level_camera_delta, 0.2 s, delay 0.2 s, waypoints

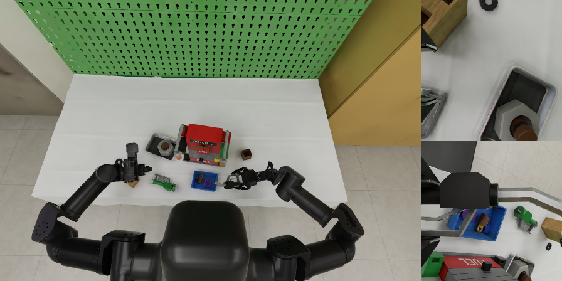R 142 1103 276, -72 70 5, -12 -19 97, 56. L -350 1111 333, -3 95 30, 100 0 9, 56. Camera 1249, 2 91 42, 100 -2 0

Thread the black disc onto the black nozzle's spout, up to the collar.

R499501500500500499459 L450500520496490502502
